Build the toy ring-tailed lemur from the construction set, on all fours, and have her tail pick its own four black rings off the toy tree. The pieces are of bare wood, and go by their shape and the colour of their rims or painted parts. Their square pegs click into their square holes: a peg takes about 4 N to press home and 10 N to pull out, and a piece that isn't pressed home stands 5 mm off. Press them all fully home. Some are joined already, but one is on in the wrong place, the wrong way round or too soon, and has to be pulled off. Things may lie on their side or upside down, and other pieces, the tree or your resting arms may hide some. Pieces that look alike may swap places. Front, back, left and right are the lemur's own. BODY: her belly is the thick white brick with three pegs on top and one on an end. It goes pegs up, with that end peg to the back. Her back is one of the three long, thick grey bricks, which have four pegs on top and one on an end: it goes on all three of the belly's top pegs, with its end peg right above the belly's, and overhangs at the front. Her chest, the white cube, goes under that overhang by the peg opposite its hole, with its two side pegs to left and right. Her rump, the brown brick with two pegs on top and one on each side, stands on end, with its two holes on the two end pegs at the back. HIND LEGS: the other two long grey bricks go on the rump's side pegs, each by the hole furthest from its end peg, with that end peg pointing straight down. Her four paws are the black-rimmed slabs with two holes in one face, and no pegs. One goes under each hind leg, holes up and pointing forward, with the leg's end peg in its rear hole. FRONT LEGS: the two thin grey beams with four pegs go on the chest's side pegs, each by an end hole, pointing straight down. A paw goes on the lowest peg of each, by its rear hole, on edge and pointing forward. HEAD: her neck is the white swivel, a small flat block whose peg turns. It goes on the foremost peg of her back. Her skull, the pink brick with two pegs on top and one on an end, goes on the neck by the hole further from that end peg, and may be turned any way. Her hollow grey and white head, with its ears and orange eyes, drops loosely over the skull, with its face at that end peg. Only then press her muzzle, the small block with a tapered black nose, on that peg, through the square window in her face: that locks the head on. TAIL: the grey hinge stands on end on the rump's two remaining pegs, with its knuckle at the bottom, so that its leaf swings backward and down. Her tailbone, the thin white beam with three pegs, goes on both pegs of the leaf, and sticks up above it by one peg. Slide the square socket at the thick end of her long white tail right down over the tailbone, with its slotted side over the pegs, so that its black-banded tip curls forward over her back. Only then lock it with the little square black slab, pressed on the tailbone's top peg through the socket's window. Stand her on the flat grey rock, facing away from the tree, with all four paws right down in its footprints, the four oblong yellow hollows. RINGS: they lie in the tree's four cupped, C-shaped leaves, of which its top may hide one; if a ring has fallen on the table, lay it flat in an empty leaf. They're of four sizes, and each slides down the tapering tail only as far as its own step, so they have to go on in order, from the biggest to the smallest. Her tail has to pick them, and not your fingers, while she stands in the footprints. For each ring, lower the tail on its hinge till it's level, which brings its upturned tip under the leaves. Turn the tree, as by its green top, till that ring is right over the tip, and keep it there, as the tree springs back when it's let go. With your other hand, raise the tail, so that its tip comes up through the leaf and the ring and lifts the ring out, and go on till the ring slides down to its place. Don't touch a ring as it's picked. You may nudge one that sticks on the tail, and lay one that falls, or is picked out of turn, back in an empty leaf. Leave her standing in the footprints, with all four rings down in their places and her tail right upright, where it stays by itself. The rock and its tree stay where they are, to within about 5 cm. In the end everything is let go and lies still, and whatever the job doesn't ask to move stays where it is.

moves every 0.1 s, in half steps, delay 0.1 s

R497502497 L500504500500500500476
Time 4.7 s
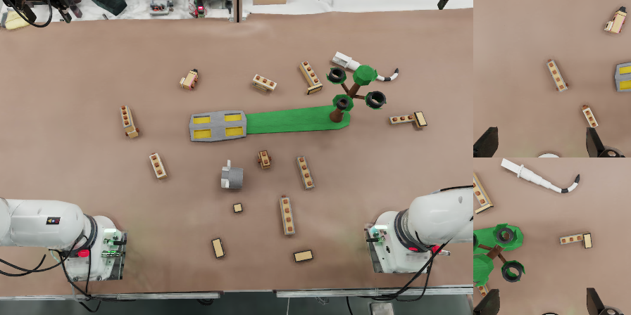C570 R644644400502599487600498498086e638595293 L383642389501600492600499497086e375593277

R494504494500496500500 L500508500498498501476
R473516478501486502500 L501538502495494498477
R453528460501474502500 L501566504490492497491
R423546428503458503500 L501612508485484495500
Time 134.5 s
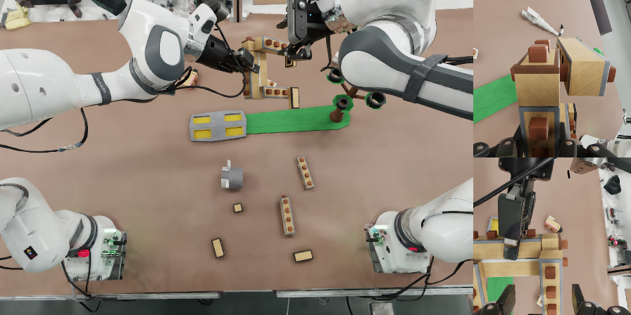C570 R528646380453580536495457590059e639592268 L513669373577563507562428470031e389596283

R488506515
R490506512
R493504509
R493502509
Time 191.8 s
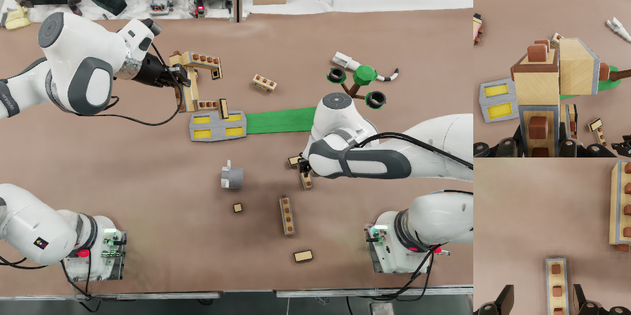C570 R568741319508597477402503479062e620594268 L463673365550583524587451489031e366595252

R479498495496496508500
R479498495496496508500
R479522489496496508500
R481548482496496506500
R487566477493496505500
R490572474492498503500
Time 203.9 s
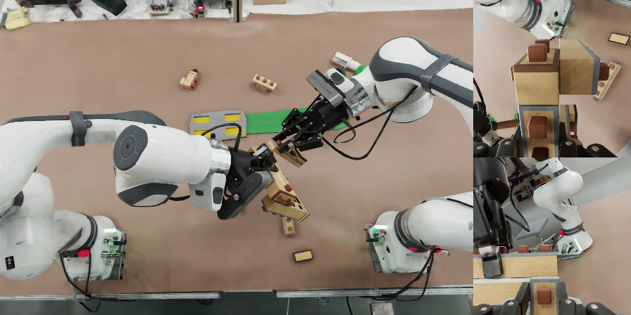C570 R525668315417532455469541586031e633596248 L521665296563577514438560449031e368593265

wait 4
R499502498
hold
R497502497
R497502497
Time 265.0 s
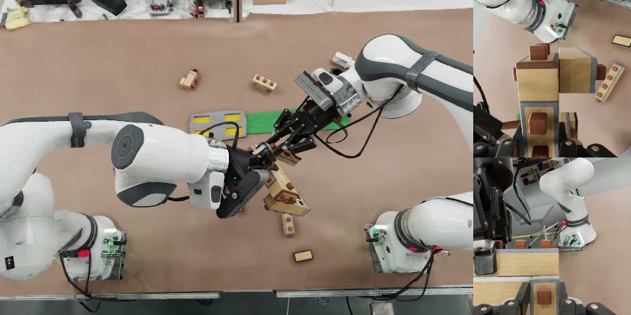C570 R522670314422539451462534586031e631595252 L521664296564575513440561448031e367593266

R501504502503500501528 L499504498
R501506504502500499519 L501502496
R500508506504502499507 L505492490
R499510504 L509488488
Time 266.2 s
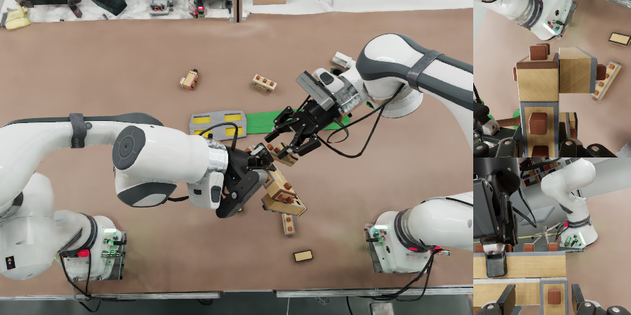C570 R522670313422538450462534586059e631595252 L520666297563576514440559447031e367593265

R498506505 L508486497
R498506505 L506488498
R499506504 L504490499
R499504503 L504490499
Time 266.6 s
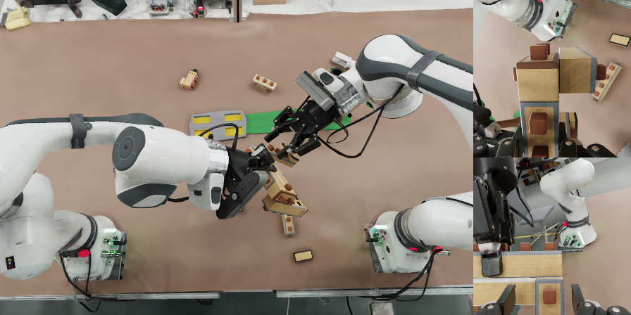C570 R522670314422538451462533586059e631595252 L520666296563576514440560447031e367593265

L504490499
L504490501
L504490501
L504490499
L504492499
L504492499
L504492499
L504492499
L504492499
L502494499
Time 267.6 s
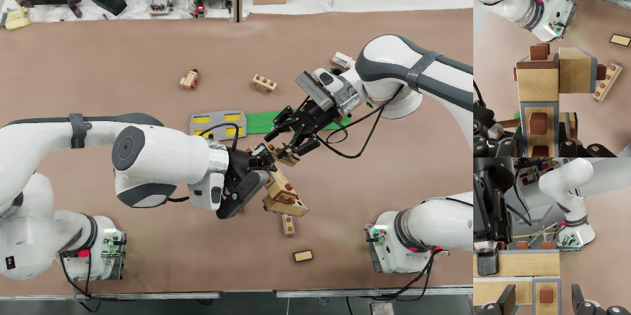C570 R522670314422539451463533587059e631595252 L520665296564576514440560447031e367593265

L502496499
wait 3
R503500501
R505500502
R517494511
R530486519
R552480537
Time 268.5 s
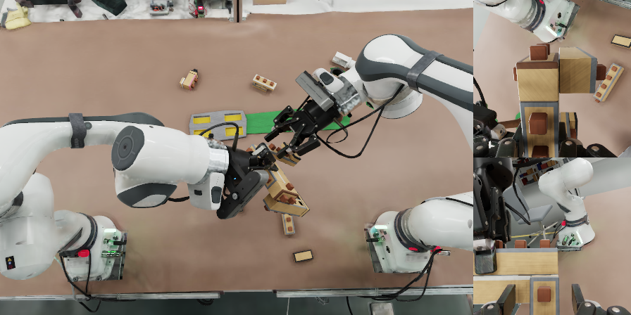C570 R522670315422539452463533587059e631595252 L521665296564575514440560447031e367593265

R567472548499500498500
R563488573501504491500
R551506594504508482500
R526538618506512470500
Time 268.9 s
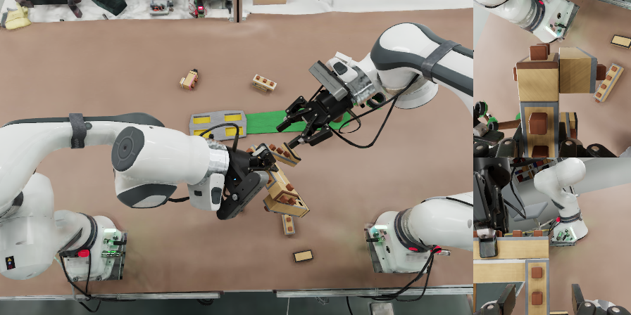C570 R531669322422543455466531589059e632595253 L521665296564575514440561448031e367593265

R504566639507518461500
R483590657507522455500
R471604666504522454500
R466608670503522454500
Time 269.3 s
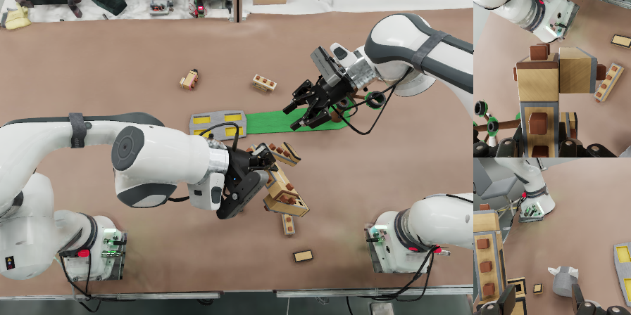C570 R535679341428562469483528595059e629594259 L521665296564575514440561448031e367593265

R464610675501524455500
R463610678499526456500
R463610678499528458500
R458610677498530460500
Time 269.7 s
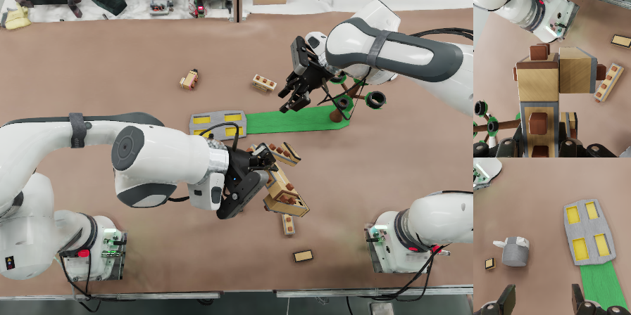C570 R534696364446583483503522598059e625594280 L521665296564575514440561448031e367593265

R457612675499530462500
R455616674497532463500
R455622674496532461500
R459628674498534458500
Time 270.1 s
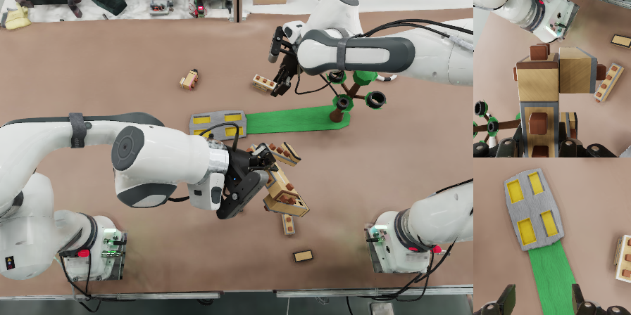C570 R532710388467594495522513597059e622601305 L521665296564575514440561448031e367593265

R464632675497534456500
R473634659497532456500
R479632648496530459500
R487620616497524467500
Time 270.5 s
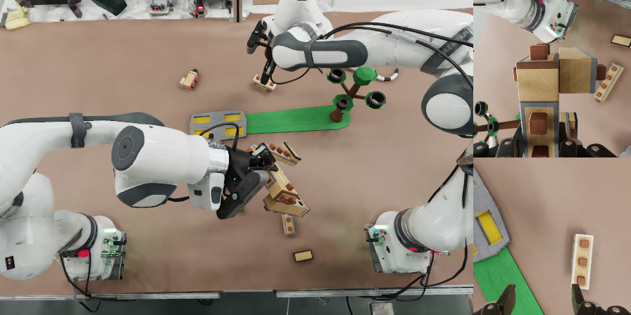C570 R527726410487599501538504592059e610618324 L521665296564575514440561448031e367593265

R492606590496520476500
R500580559496514484500
R509556537496510489500
R515538524495508491500
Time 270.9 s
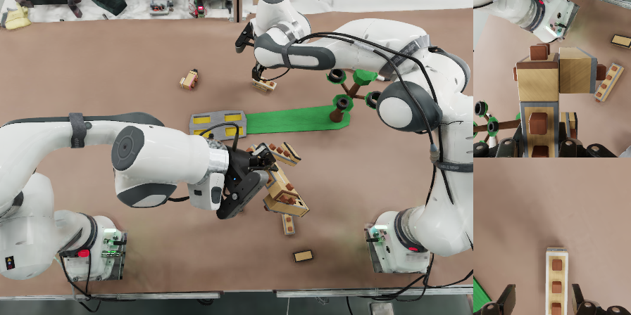C570 R524737421497600502544500590059e600634332 L521665296564575514440561448031e367593265

R518528515495508493500
R519526510495508493500
R520530508495508493500
R521534505495508493500
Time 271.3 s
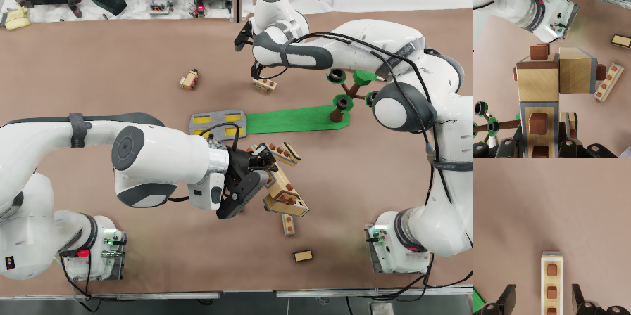C570 R523737423497600502545499589059e600636333 L521665296564575514440561448031e367593265

R521534505495506491500
R521534505495506491500
R521534505495506491500
R522534507495506493500
R522534507495506493500
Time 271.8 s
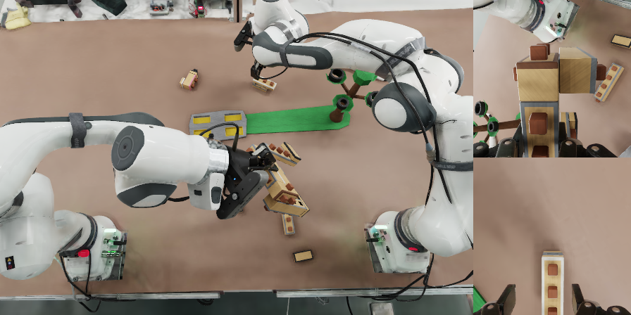C570 R523737423497600502545499589059e599636333 L521665296564575514440561448031e367593265

R522534507495508493500
R522534507495506493500
R522534507495506493500
R522534507495506493500
R522534507495506493500
R522534507495506493500
R515532507496506495500
R508524505497504497500
R502514506
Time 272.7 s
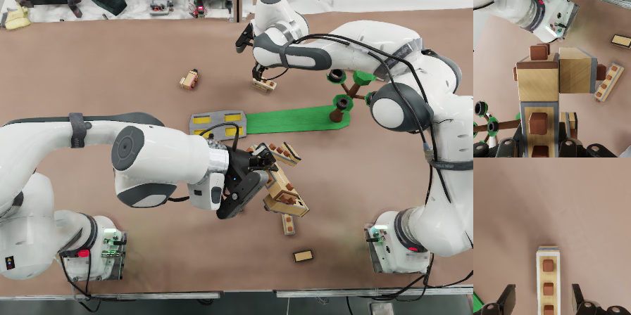C570 R526740423500600501547499588059e599637334 L521665296564575514440561448031e367593265

R501504504
hold
hold
hold
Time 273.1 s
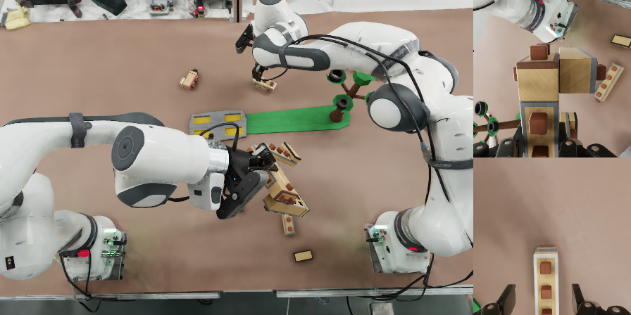C570 R526742424500600501547499588059e599639335 L521665296564575514440561448031e367593265

hold
hold
hold
hold
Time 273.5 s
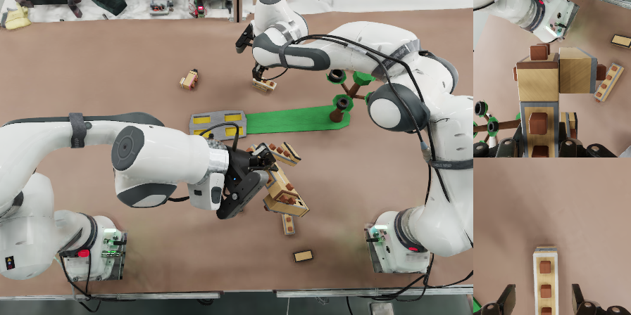C570 R526741424501600500547499588059e599639335 L521665296564575514440561448031e367593265

hold
R498526501
R498550501
R496546501
R494554506
R493550509
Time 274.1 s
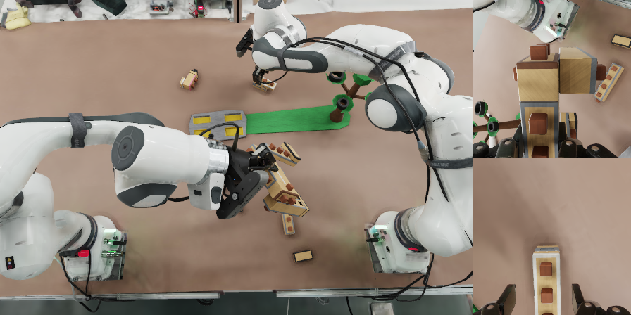C570 R527747423502600499548500588059e598642336 L521665296564575514440561448031e367593265

R493548509
R493534509
R495528508
R495522510
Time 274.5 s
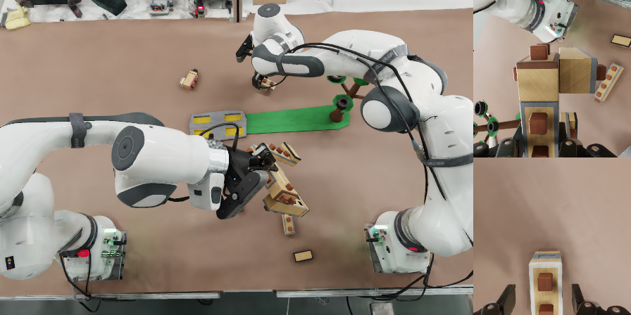C570 R526754423501600498548501588059e598645337 L521665296564575514440561448031e367593265

R495520510
R495520510
R495516508
R495516508
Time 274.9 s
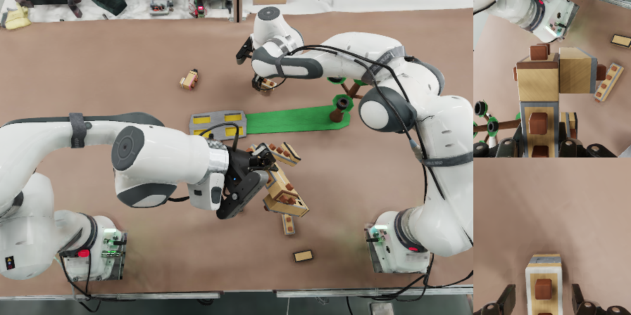C570 R526757423501600498548501588059e597647338 L521665296564575514440561448031e367593265

R495518508
R495514508
R495512508
R495510508
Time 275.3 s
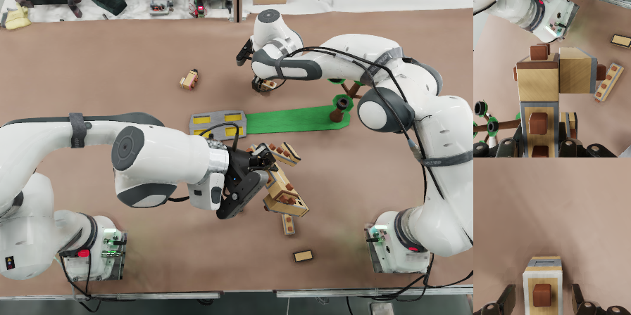C570 R526759423501600498548502588059e597648338 L521665296564575514440561448031e367593265

R495506508
R495504508
R495502508
R495500508
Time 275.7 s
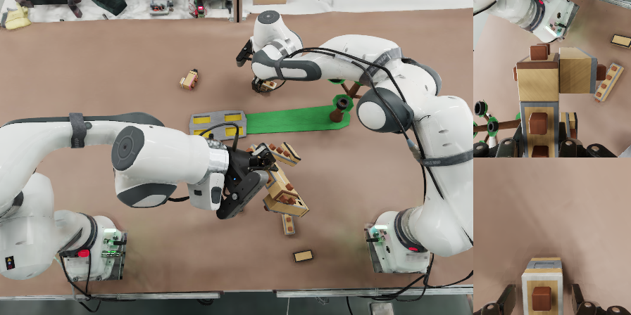C570 R526760423501600498548501588059e597649338 L521665296564575514440561448031e367593265

R496500506
hold
hold
hold
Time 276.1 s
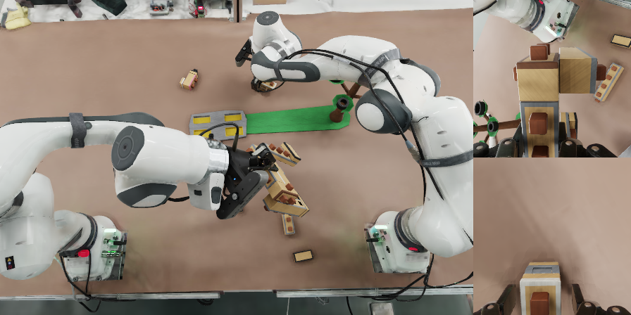C570 R526760424501600500547499588059e596649338 L521665296564575514440561448031e367593265

R502500499498500501460
R501500497498500501460
R501500497498500501460
R501500497498500501460
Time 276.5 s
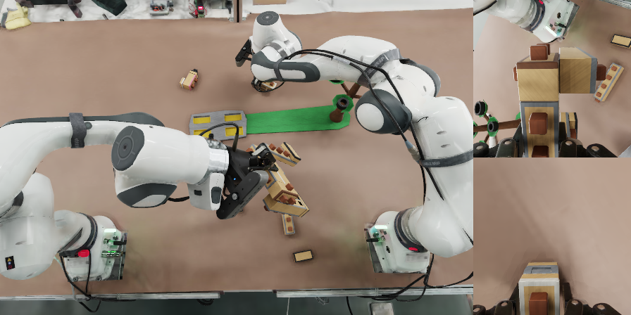C570 R526760424501600501547499588036e596649338 L521665296564575514440561448031e367593265

R501500497498500501469
R501500497498500501469
R501500497498500501469
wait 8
R501498497
R501496497
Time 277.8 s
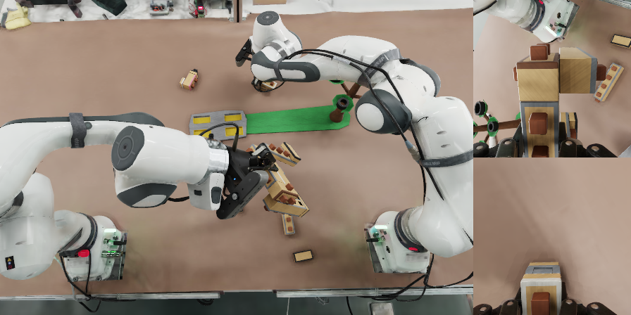C570 R526760424501600500547499588031e596649338 L521665296564575514440561448031e367593265

R499478498
R499462498
R498428494501504502490
R496400489501506504490
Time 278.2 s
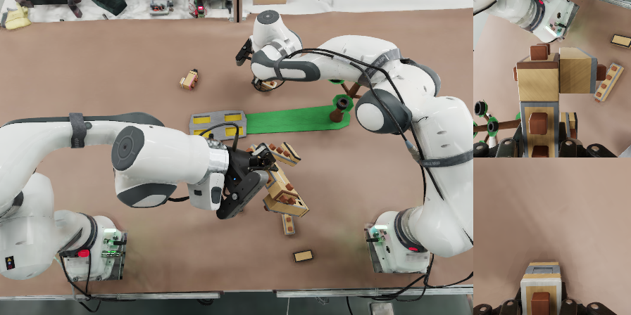C570 R526759425500600500548500588031e596648337 L521665296564575514440561448031e367593265

R491370469501522508490
R490352450500538511490
R487344424500556517490
R486340403497568520490
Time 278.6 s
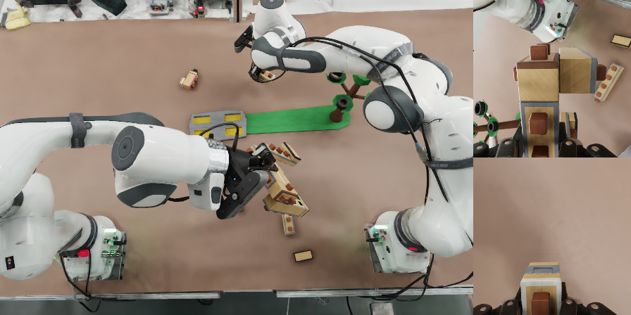C570 R522743424494600501559503581031e598639334 L521665296564575514440561448031e367593265

R486340390496578525490
R487342383494582525490
R492346384491584527490 L497500503498498501490
R496348384487584528490e568374384 L495500508
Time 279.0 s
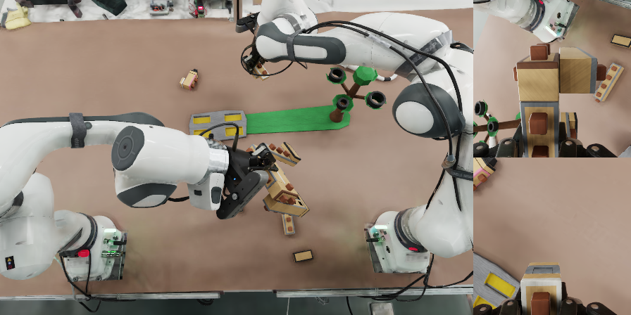C570 R516719412481598502584516552031e604621323 L521665296564575514440561448031e367593265

R500350389483582530490 L478500534493484498490
R501352393479582531490 L461500557488474496490
R505354396475580530490 L433498597480454492490
R506356400471580532490 L408496627475440490490
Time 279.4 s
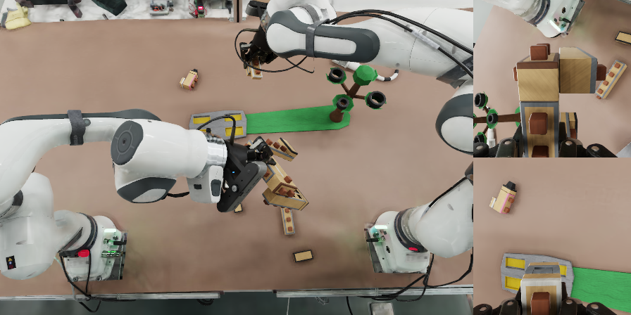C570 R511695398466594502593534510031e611606309 L519665302564575516444559442031e367593265

R506356400467578531490 L386492648471430485490
R507358402464578530490 L376490656470424483490
R509358403459576528490 L373492655472422481490
R512360404455572527490 L377492653471422479490
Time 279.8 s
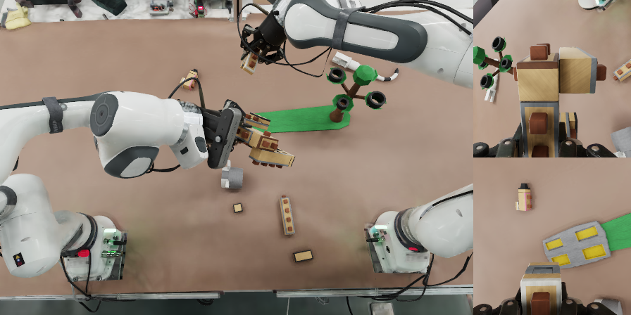C570 R508672385450587501581547466031e619598295 L504665326561574527473552419031e362594261

R514362403450568527490 L385494646472424476490
R514364405448566526490 L392494642472426476490
R511380413449562523490 L411494618477436478490
R507396419450556520490 L429494596481446482490
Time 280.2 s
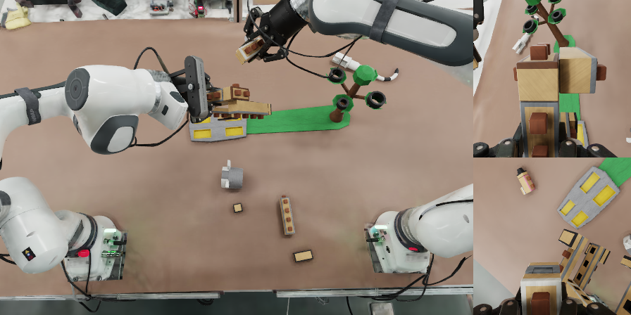C570 R506650372437578498555543429031e626594283 L486665351556572540512541410031e361595256

R492444437461542514490 L457494556486464486490
R480484452472530510490 L479494529492478490490
R472520470482520504490 L496496508495488493490
R469536486492514501490 L504496499496492495490
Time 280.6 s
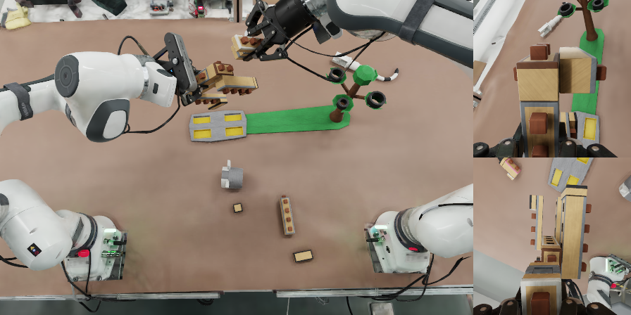C570 R503639363430572496537531412031e629593276 L478664362552572546530535411031e363595254

R477532496496510501490 L505498496497494497490
R481522501498506501490 L503498497
R489512504
R493504505
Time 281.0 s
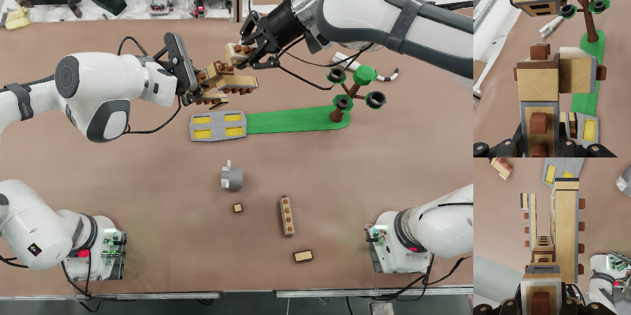C570 R500644361430572496534528410031e628593276 L478664362552572546531534411031e363595254

R494500502503506501490
R494498502503506501490
R496498499
hold
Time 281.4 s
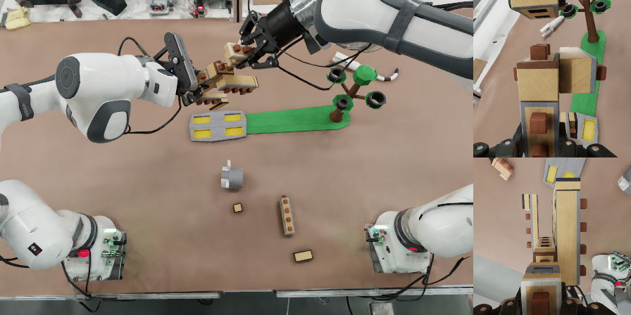C570 R500644362430571496533528410031e628593277 L479664362552572546532534412031e363595254

hold
hold
hold
hold
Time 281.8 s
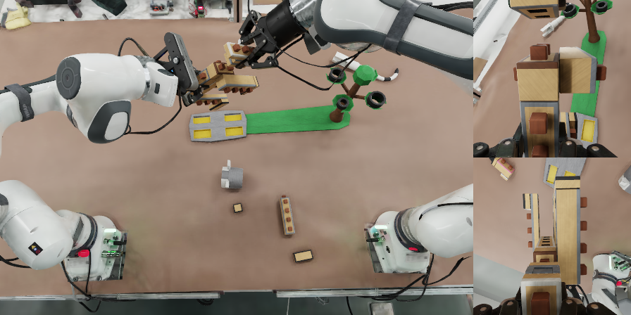C570 R500644362430571497533528410031e628593277 L479664361552572546533533412031e364595253

R501504497
R503504497
R504504499
R506502500
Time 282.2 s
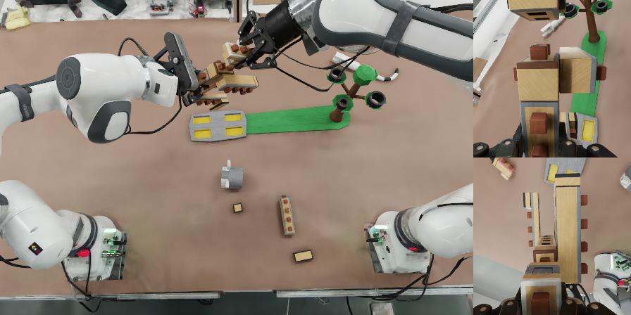C570 R499644362430571498532528410031e628593277 L479664361552572546533533412031e364595253

R506502500
R506502500
R506500500
R506500500
R506500500
R506500500
R506500500
R504500501
R504500501
R504500501
R504500499
R500504500
R496508501503500501490
R496510501
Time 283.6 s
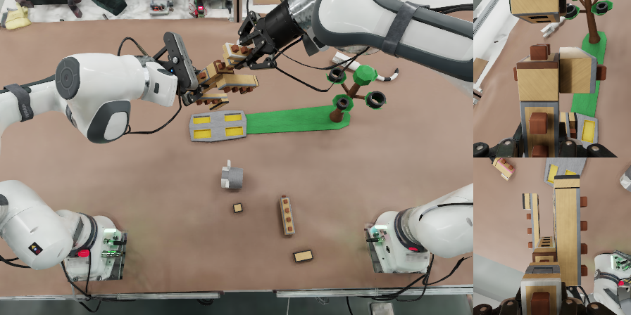C570 R499644362430571498532529410031e628593277 L479664361552571547533533412031e363595253

R492512501
R487514500
R487510500
R488508502
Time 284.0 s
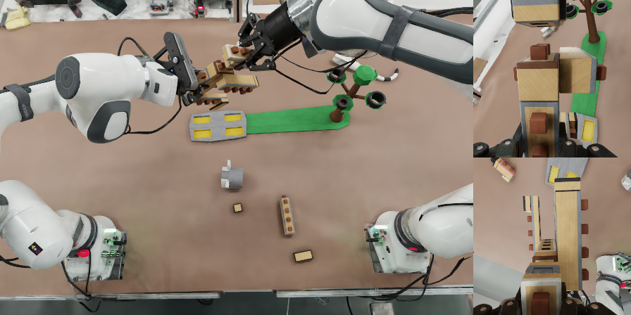C570 R499646362430571499531529409031e628593277 L479664361552572546533533412031e363595253

R490504502
R491504503
R491504503
R491504503
R491504503
R491504503
R491504503
R491502503
R492500501
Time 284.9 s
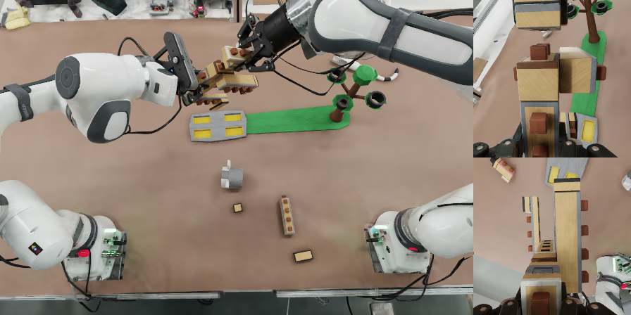C570 R498647362430571499531529410031e628593277 L479664361552572546533533412031e363595253

R492496501
R494494500
R494492502
R494492502
R494492502
R494492502
R494492502
R494492502
R496492501
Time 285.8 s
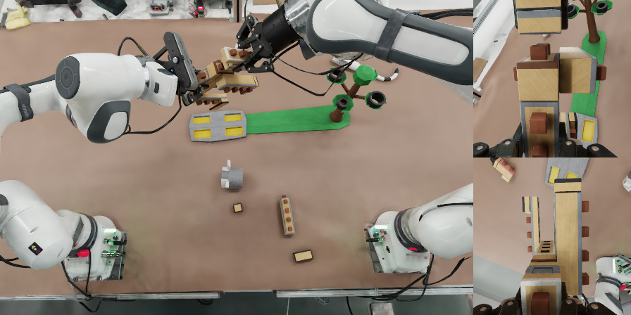C570 R498647362430571499531530410031e627593277 L478664361552572546533533412031e363595253

R496494501
hold
hold
hold
